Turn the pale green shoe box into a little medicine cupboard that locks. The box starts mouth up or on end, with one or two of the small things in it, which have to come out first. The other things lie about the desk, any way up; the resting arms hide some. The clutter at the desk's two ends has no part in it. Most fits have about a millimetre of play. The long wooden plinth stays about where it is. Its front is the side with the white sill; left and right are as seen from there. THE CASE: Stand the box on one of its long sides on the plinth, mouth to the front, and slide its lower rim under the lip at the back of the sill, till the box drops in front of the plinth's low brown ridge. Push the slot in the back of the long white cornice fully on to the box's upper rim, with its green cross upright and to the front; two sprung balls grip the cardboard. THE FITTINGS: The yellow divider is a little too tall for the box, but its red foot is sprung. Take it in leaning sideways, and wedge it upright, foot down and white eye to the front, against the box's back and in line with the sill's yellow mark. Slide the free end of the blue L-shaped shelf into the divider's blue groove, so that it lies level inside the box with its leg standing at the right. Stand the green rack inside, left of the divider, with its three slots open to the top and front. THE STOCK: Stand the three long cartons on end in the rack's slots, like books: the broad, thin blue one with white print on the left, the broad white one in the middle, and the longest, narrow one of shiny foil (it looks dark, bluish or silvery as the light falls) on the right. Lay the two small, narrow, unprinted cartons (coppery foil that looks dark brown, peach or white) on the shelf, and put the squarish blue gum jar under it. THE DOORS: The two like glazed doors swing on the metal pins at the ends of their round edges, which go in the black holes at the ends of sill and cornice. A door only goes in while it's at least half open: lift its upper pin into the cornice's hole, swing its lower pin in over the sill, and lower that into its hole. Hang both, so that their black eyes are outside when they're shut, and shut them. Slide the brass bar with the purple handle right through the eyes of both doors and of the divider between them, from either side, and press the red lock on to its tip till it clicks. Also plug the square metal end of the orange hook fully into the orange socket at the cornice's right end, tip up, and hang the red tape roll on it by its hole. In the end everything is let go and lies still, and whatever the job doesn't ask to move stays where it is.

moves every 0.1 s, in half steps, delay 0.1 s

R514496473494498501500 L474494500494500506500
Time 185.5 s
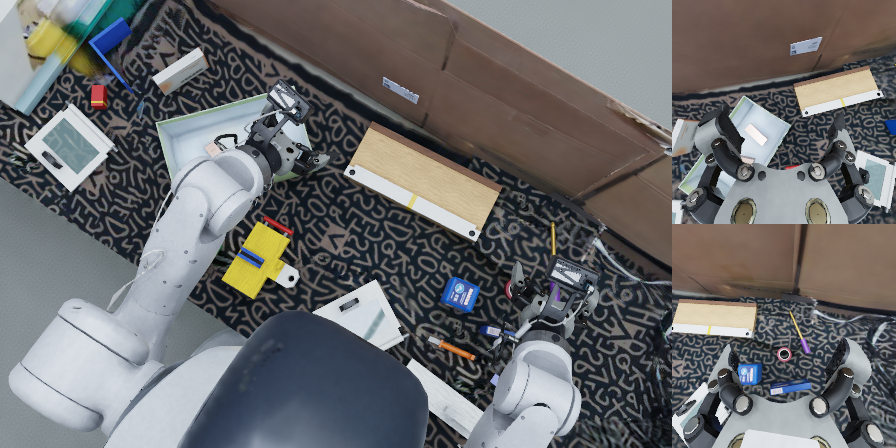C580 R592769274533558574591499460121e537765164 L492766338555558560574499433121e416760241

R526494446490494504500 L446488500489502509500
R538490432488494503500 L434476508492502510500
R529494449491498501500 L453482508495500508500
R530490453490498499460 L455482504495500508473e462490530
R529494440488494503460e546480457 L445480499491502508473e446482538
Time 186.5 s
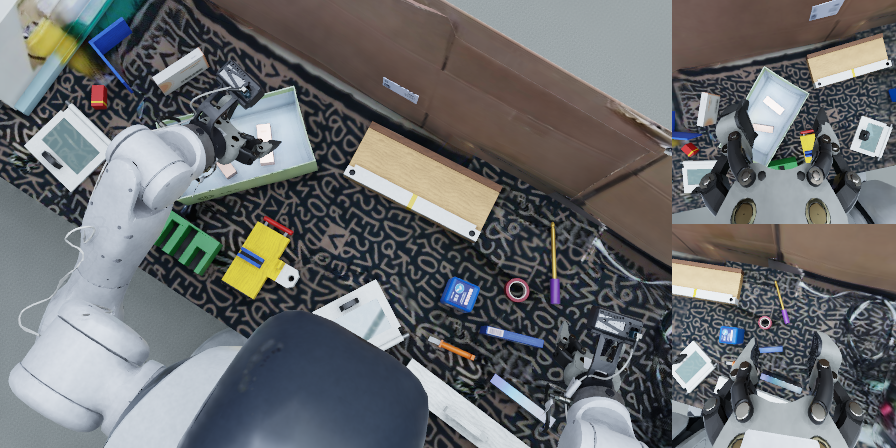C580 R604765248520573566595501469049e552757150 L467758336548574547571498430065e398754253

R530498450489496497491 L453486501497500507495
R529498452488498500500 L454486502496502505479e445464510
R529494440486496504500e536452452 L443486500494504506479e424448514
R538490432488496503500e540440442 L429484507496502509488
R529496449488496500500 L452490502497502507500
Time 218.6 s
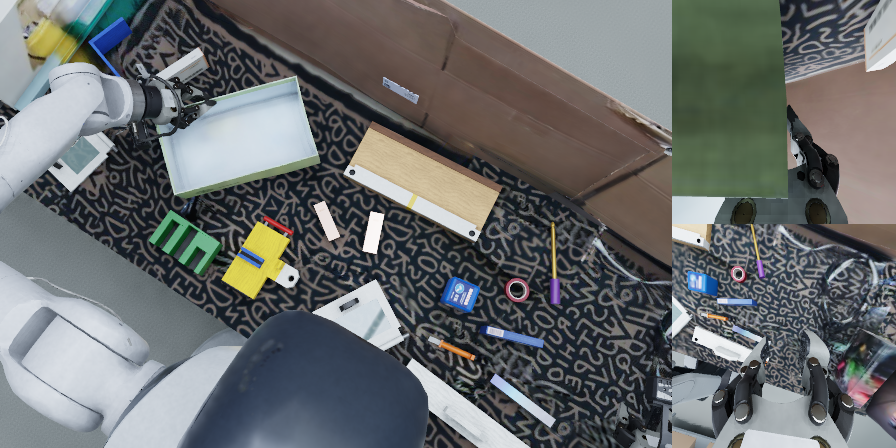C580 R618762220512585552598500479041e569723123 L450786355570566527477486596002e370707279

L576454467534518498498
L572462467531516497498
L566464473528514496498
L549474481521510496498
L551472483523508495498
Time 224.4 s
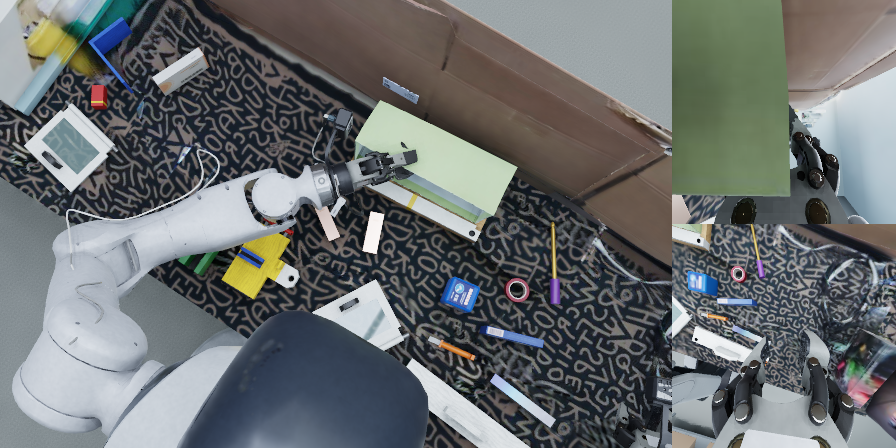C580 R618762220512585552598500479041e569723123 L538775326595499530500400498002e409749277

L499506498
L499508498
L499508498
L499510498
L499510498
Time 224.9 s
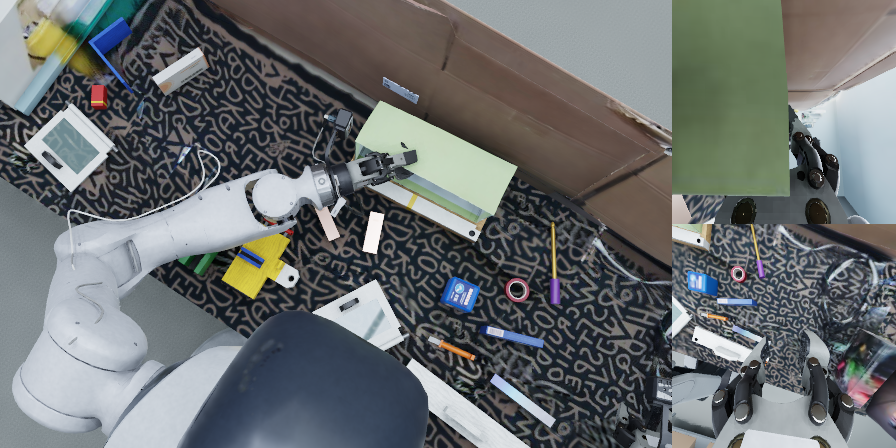C580 R618762220512585552598500479041e569723123 L538775327595498530499400498002e409749277

L500500500500500500498
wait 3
L497502495
L494504490
L493504493
L496502493
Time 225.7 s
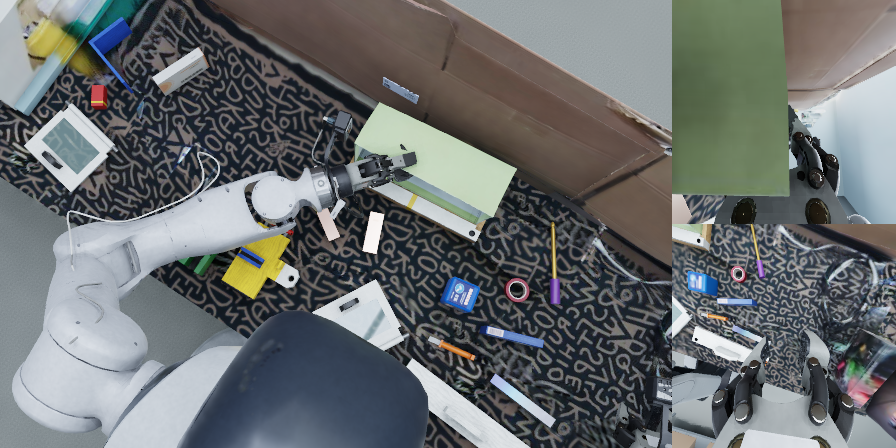C580 R618762220512585552598500479041e569723123 L537775325595498530499400497002e408749276

L495502492
L494502490
L494502490
L496500493
L497502495
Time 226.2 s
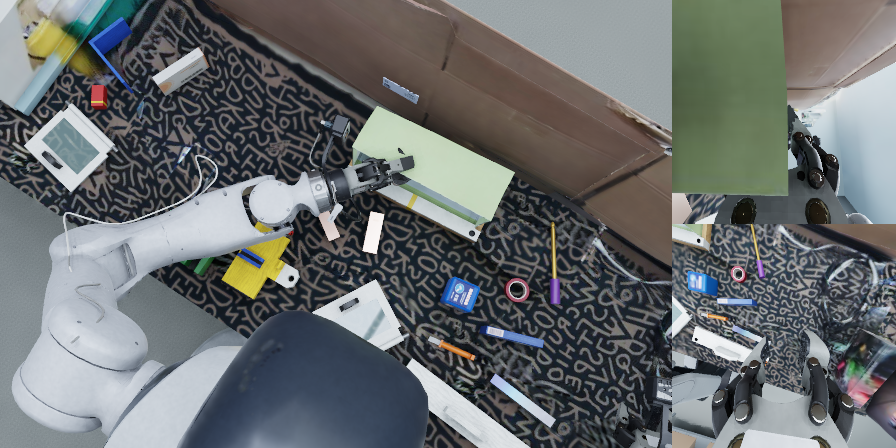C580 R618762220512585552598500479041e569723123 L536775324595498531499400497002e407749276

L500500500
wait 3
L501500502
L503498505497500502498
L504500507
L503500505497500502498
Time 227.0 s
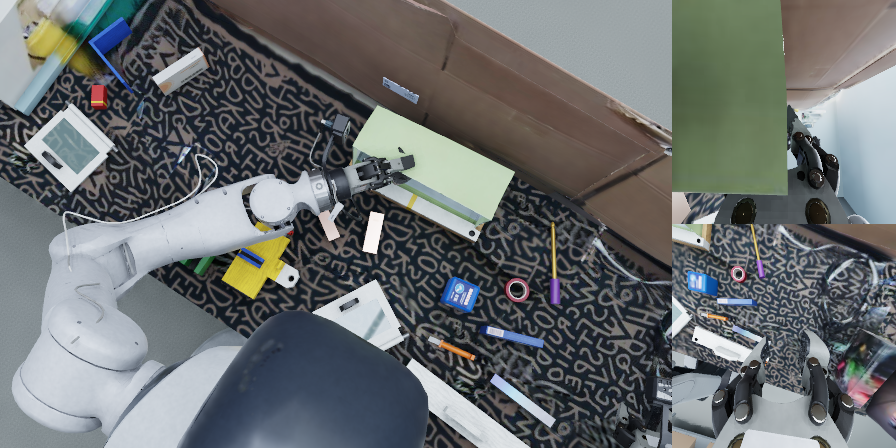C580 R618762220512585552598500479041e569723123 L537775325595500531500400499002e407749276

L502500503497500502516
L501502502498500501516
L500500500500500500511
hold
hold
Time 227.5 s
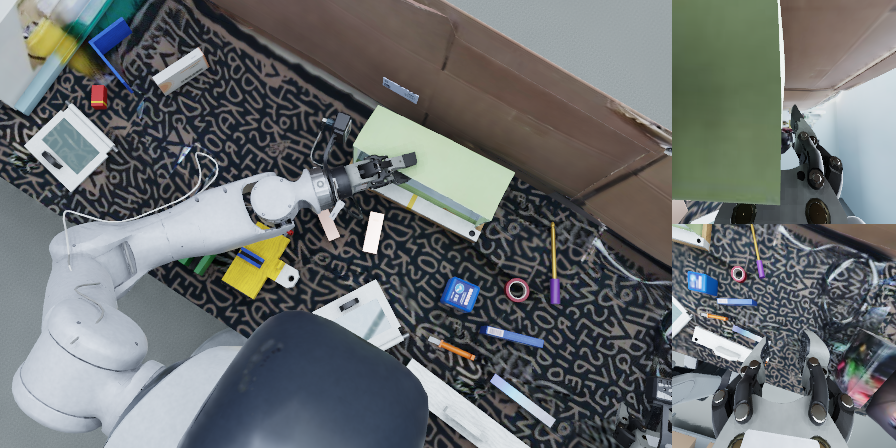C580 R618762220512585552598500479041e569723123 L537775325595501530501400500017e406749276

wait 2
L486504497
L474504493
L461504491
L459502490
L468502494
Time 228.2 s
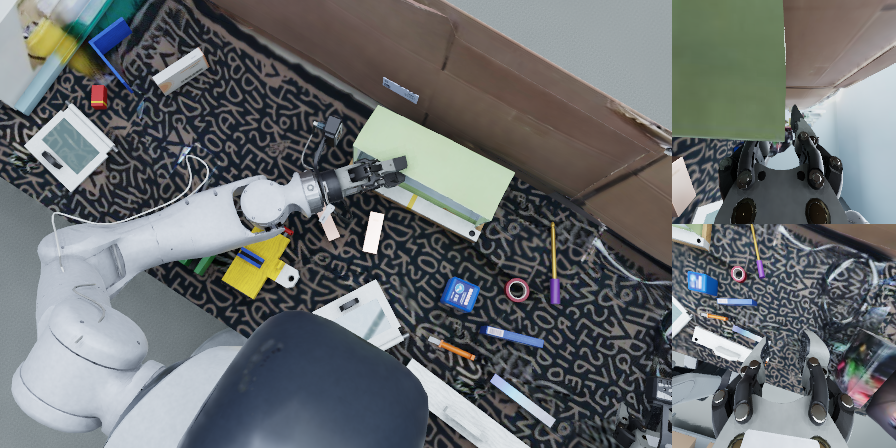C580 R618762220512585552598500479041e569723123 L531775323595501530501400500017e402747275

L475502494
L478500495
L478500495
L482500497
L485500498
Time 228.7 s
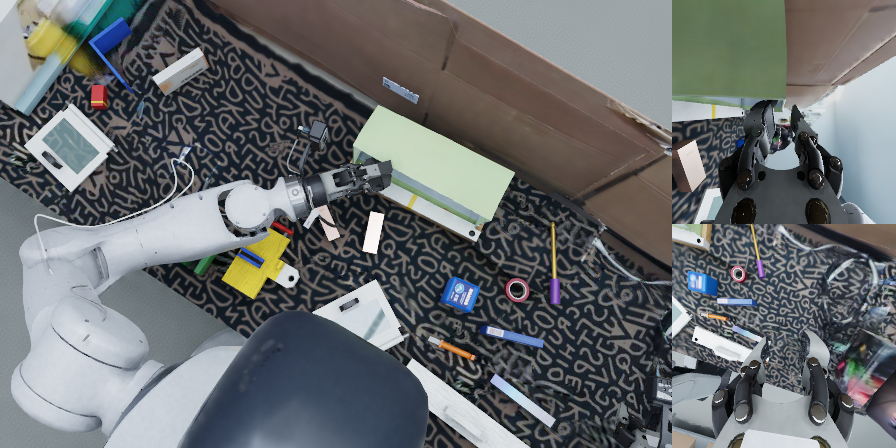C580 R618762220512585552598500479041e569723123 L526775321595501530501400500017e397745274

L485500498
L485500498
L485500498
L490500499
L496500500
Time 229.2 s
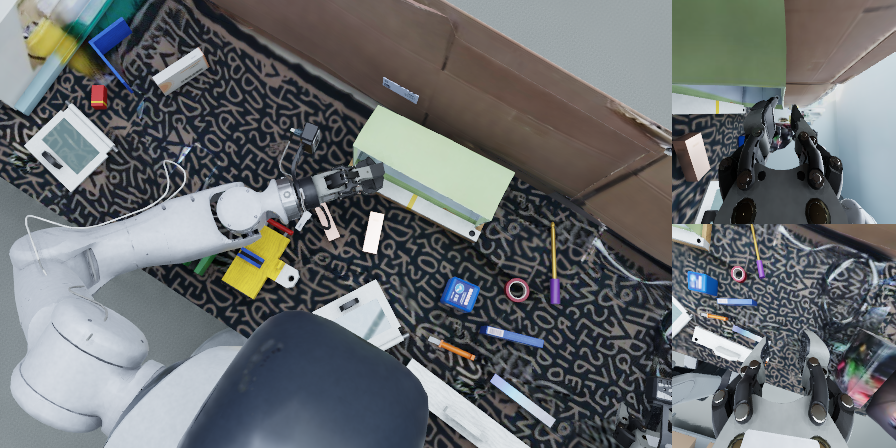C580 R618762220512585552598500479041e569723123 L523775320595501530501400500017e394744273

hold
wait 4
L485498502488490496500
L471496502474482493500
L465500496470480493500
L464500499471480492500
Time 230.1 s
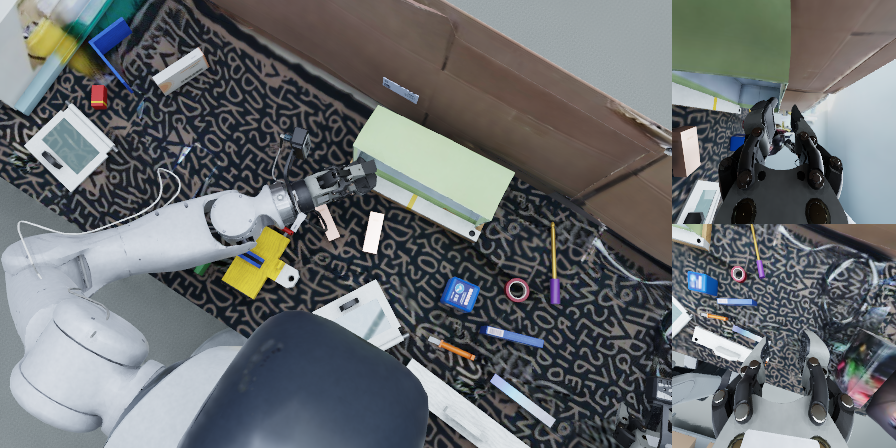C580 R618762220512585552598500479041e569723123 L517774321590502543494402517017e390743269

L461504498471480492500
L460506499471480492500
L460506499470480493500
L460508499470480493500
L457510496471482495500
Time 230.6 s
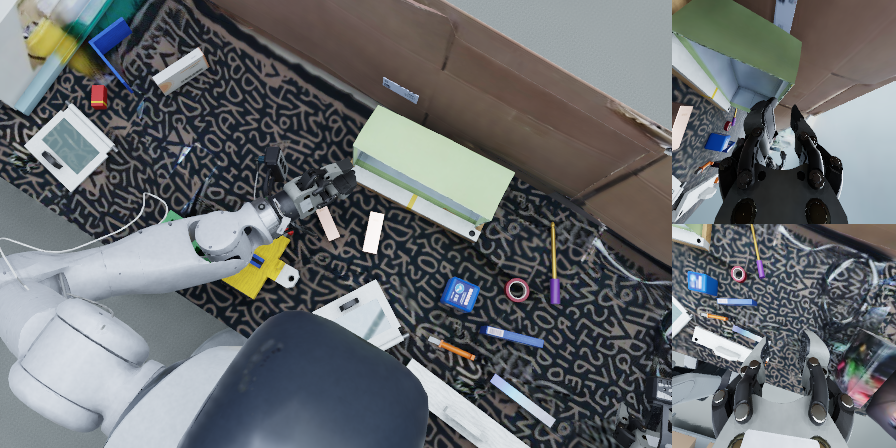C580 R618762220512585552598500479041e569723123 L507776322582509556483410539017e384742263

L455512495471482495500
L453514496471480495500
L452516495471480495500
L453518492469482496500
L451520490469482496500
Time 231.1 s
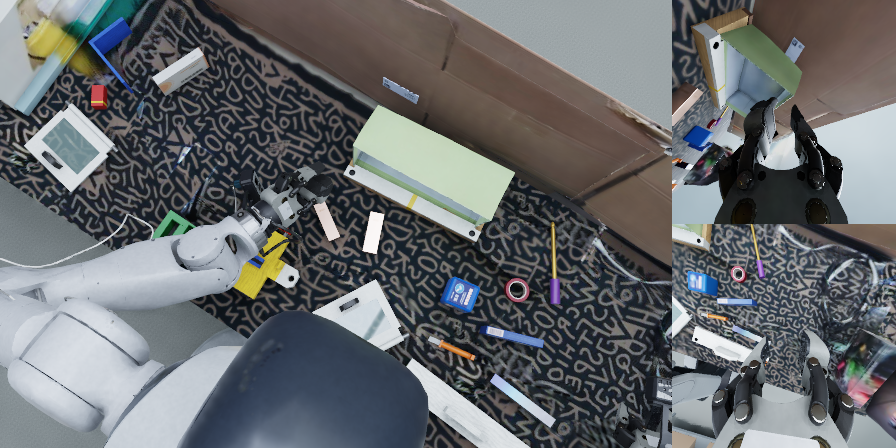C580 R618762220512585552598500479041e569723123 L493780321571524567468427560017e377738257

L448520488471480495500e477484470
L447522486469480496500e476482468
L446524482469480496500
L445522480470482497500
L443524477468482498505
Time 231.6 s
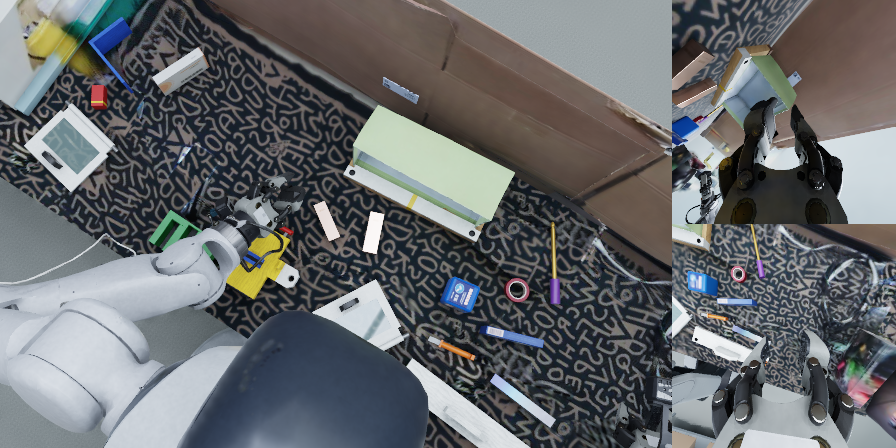C580 R618762220512585552598500479041e569723123 L481786317560539569455445571017e372732251

L440524476470482497505
L440526471470482497500
L439524467470480497500
L464512480483488499500
L463514478483490499500
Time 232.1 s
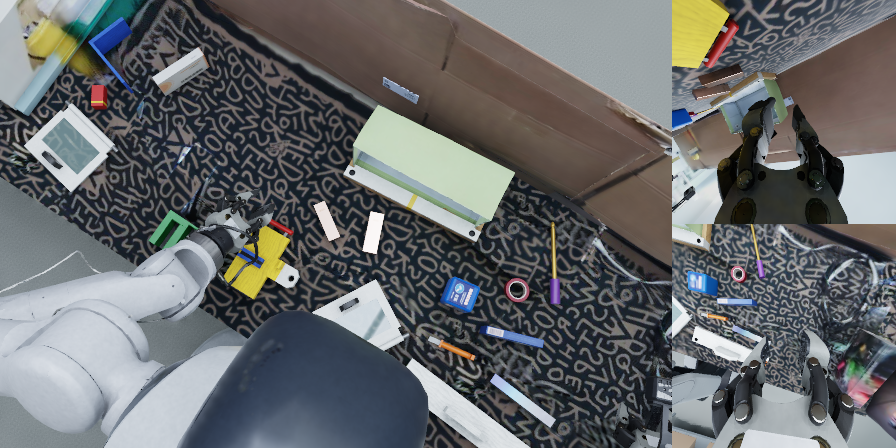C580 R618762220512585552598500479041e569723123 L467791311551555566442464574021e365724246

L449520471477486498500
L458516474483490499500
L460514473483488499500
L451516467478486499500
L455516469481488500500
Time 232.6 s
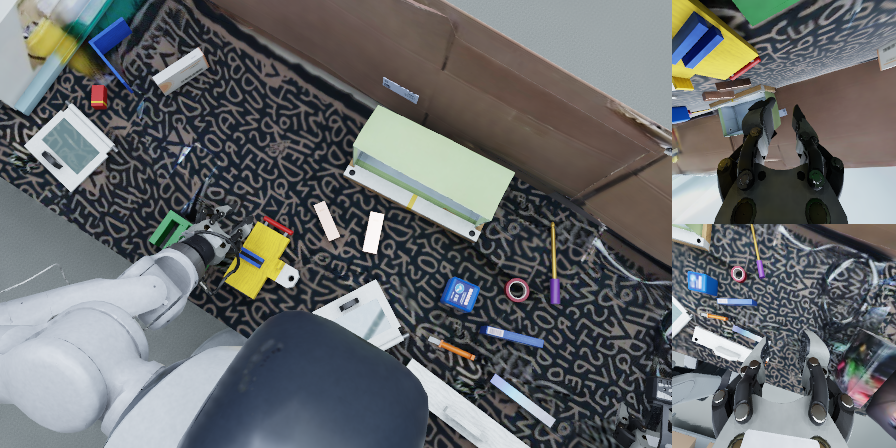C580 R618762220512585552598500479041e569723123 L454796303543567560432480571021e361715241

L454514467481488500500
L447514460478486499500
L448514462481486500500
L448514462482486502500
L446514458480486503500
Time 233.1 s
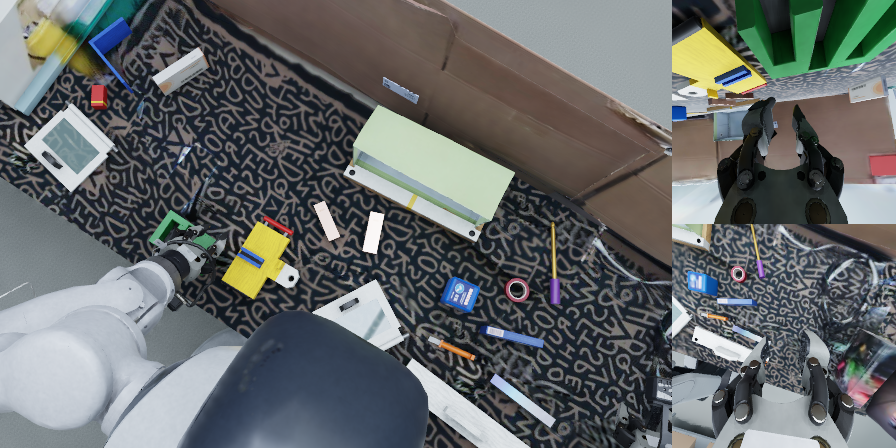C580 R618762220512585552598500479041e569723123 L441800293536578552424492564021e359706234

L447514460482488502500
L465508474488492500500
L468506480491494501500
L470506478492494503500e505484466
L471508480492494503500e506488464
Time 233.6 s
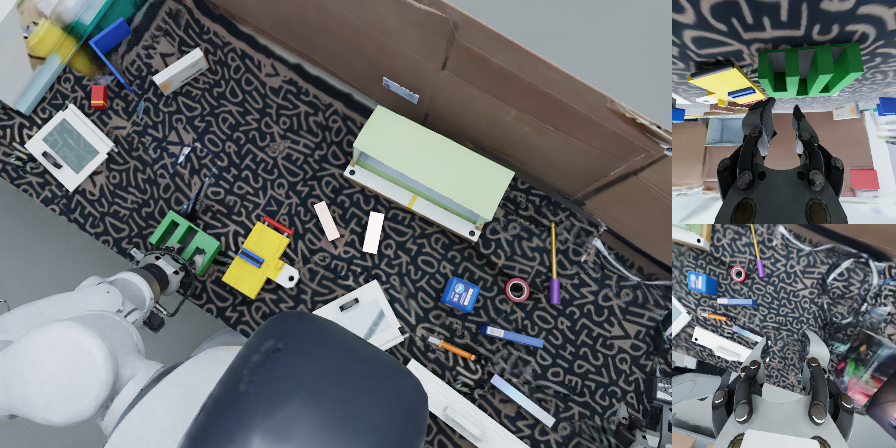C580 R618762220512585552598500479041e569723123 L433802287532583546420497560021e358700228

L479504485494494501500
L481504488494496501500
L485504488496496500500
L486504490497498502500e508500471
L489504490496498500500e509502466
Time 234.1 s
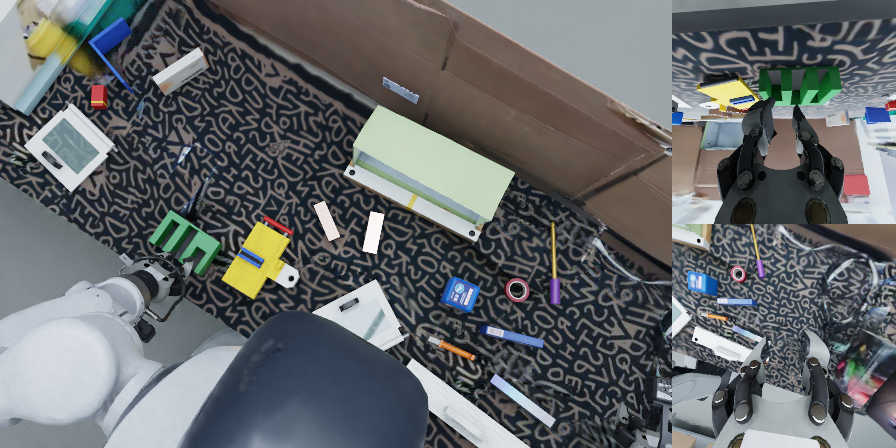C580 R618762220512585552598500479041e569723123 L428803283529586542418500557021e359697223

L488502496
L488502496498496501500
L489502493
L495502496e508504479
Le507506481
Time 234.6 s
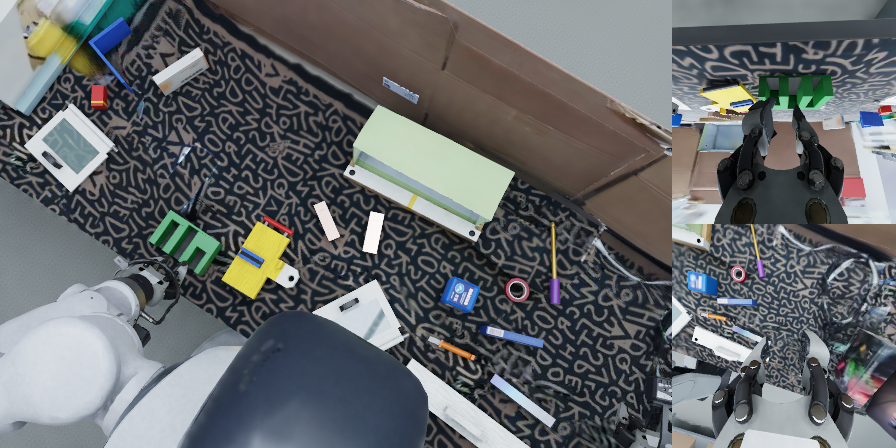C580 R618762220512585552598500479041e569723123 L426804282528587541417500556021e361697219

hold
hold
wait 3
L506520510
L513542520
L515544524500502500500
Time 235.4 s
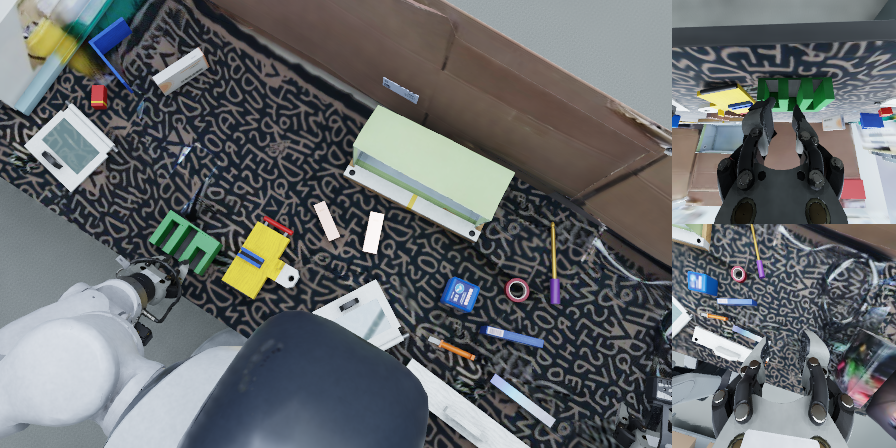C580 R618762220512585552598500479041e569723123 L427808284528586542417500556021e361701219

L515538521
L512528516
L509522511
L505512504
L502504499
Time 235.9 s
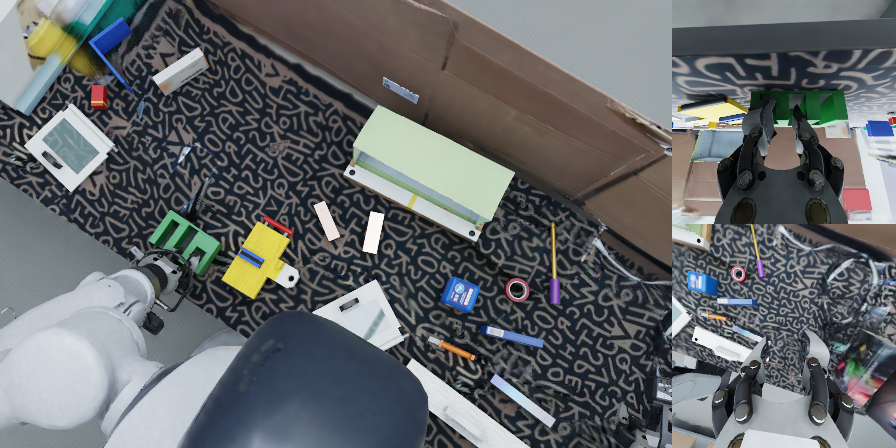C580 R618762220512585552598500479041e569723123 L430814288529586542417500556021e362710222

L501502497500500500478
L499502498500500500478
L499502498498500501483
L499502498498500501483
L499502498500500500483
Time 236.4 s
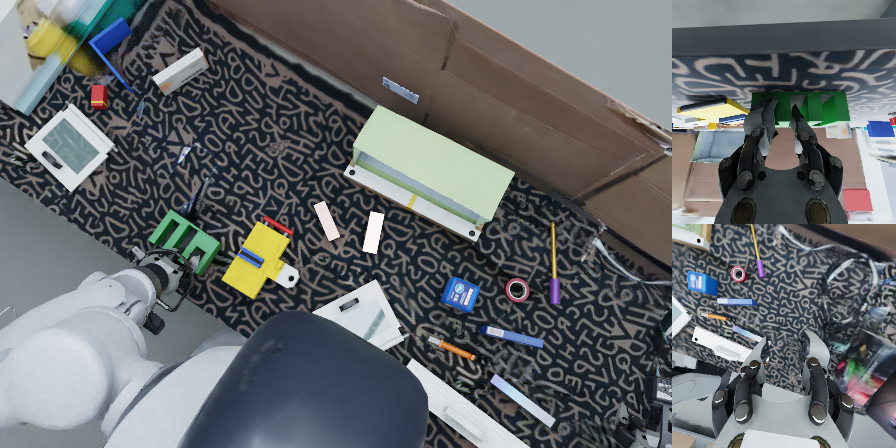C580 R618762220512585552598500479041e569723123 L430814288528586542417500556017e362709222

L499478498
L499454498
L501442502
L501444502
L501466502
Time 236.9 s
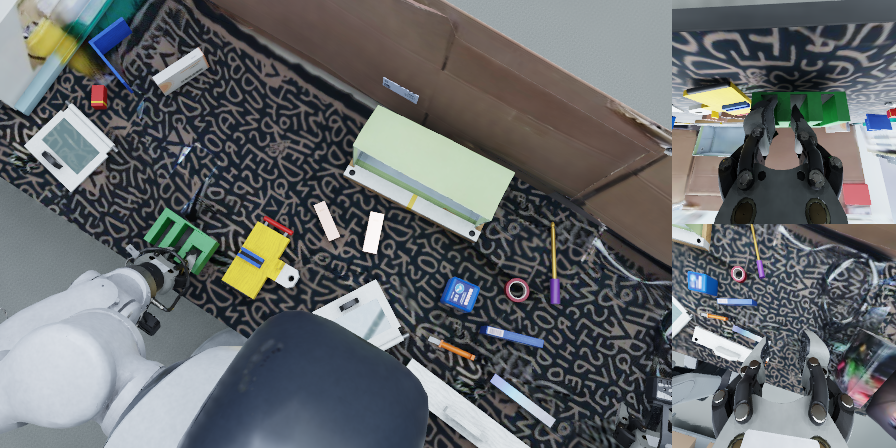C580 R618762220512585552598500479041e569723123 L429805287528587541417500556017e361705221

L501486502e504496488
Le504504488
L503498501
L504496502
L504498502
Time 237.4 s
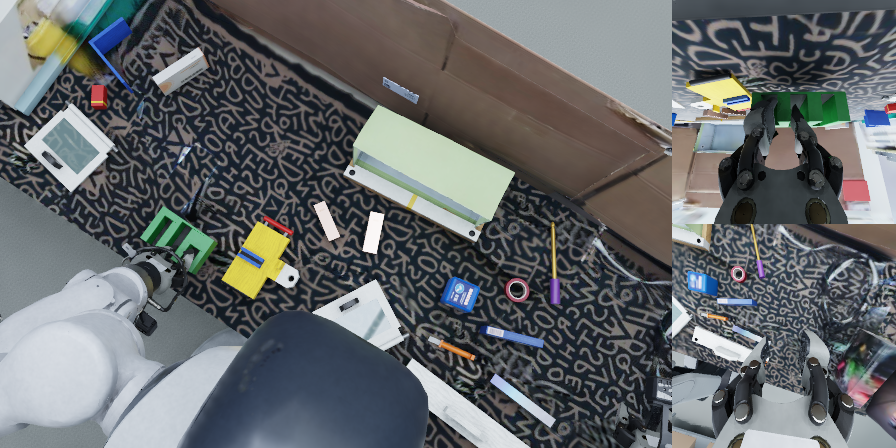C580 R618762220512585552598500479041e569723123 L429803287528587541417500556017e361704220

L503498501
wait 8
L531498504
L561496507
L581492509502500496490
L559496508
L558494502501500497490
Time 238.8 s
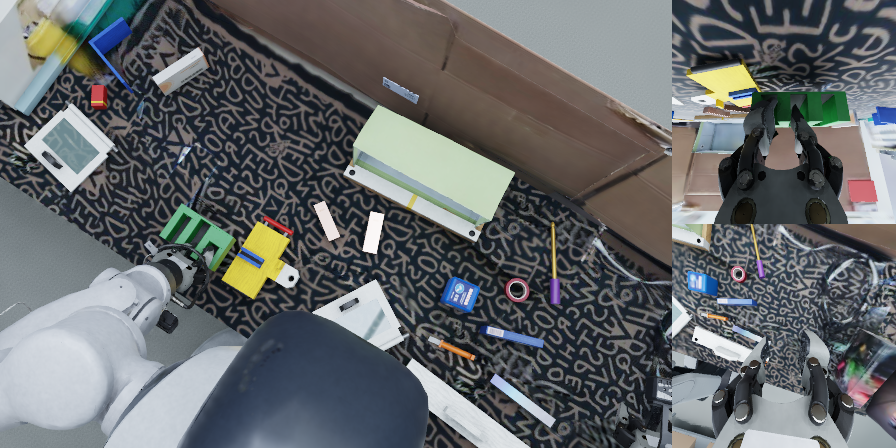C580 R618762220512585552598500479041e569723123 L441803289528586542417500555017e363713224

L566492499502498499490
L581488497
L556490498501500497490
L556490498502498496490
L564490498
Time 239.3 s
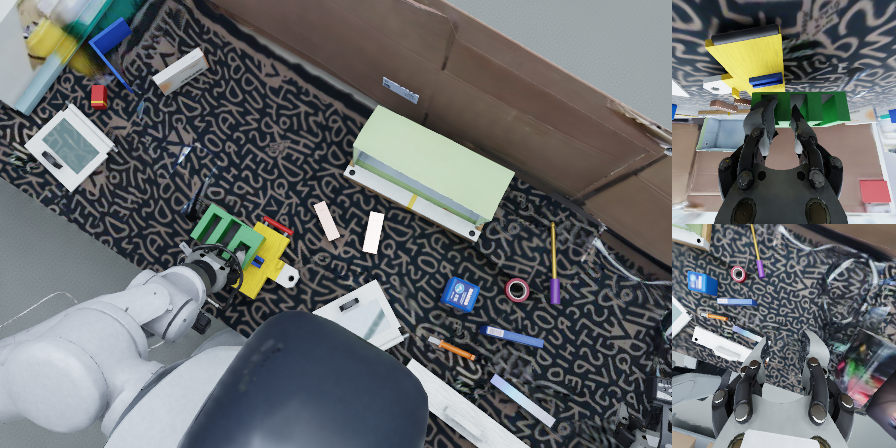C580 R618762220512585552598500479041e569723123 L457800288527586544415500553017e369728230

L578488494501498497490
L556492498
L556494498501498497490e550554493
L563496503e565564488
L578494501501496497490
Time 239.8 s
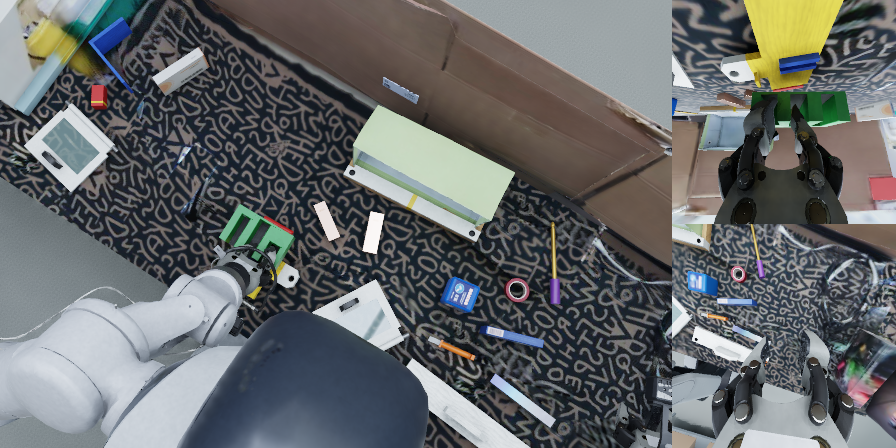C580 R618762220512585552598500479041e569723123 L473799288527585545414500551017e381742231

L553494502
L553498505
L562502513502498499490e573546492
L576498516e588546486
L554500507
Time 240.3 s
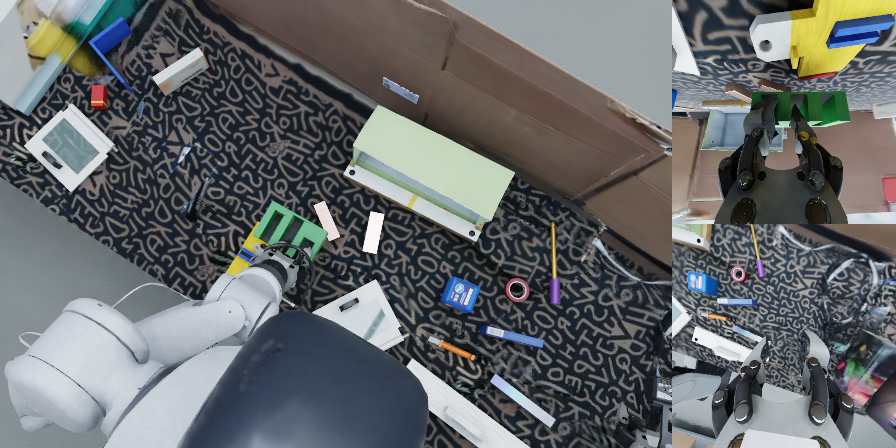C580 R618762220512585552598500479041e569723123 L488798290527584547413500550017e398753231

L551502513502498499490
L560508521
L572506526
L549502519e561516495
L548504520502498499490e560512491
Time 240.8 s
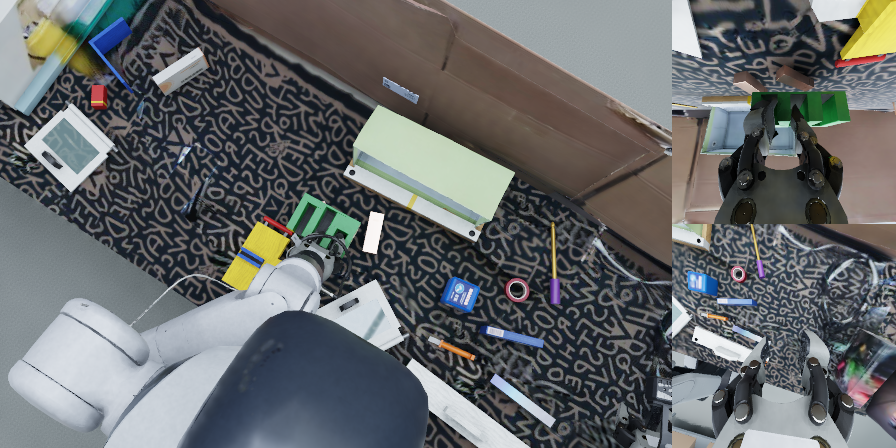C580 R618762220512585552598500479041e569723123 L501799294527584548413500550017e412759233

L555512527
L562510535
L545504526
L535506523
L534508524e543502501
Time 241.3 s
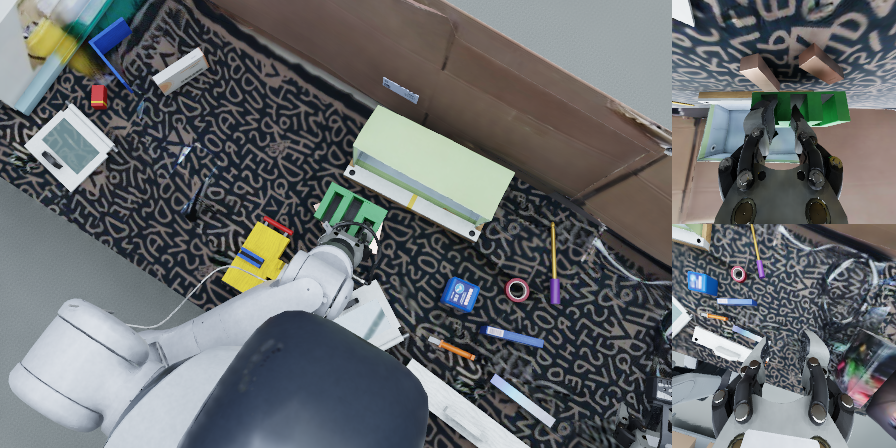C580 R618762220512585552598500479041e569723123 L513802300527584548412500548017e425761235

L531506523502498499490e541500498
L523504519
L517504516
L515502512
L512502509
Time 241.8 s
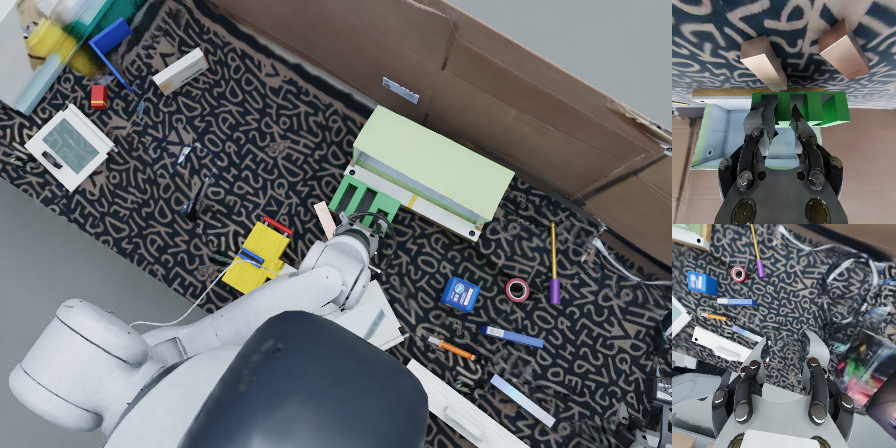C580 R618762220512585552598500479041e569723123 L519803304527583549412500548017e432761236

L512502509
L511502510
L511502510
L510502508
L506500506
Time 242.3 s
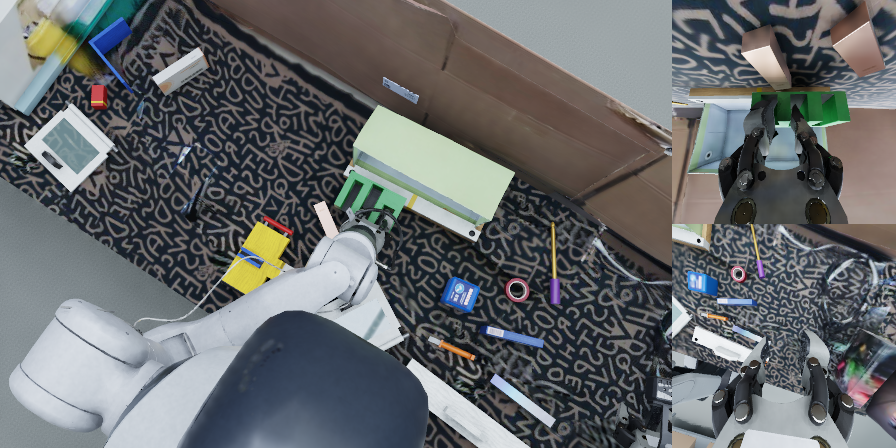C580 R618762220512585552598500479041e569723123 L521804306527583549412500548017e435761238

L502500503
hold
hold
L512502523
L524504542
L525502552504498500490
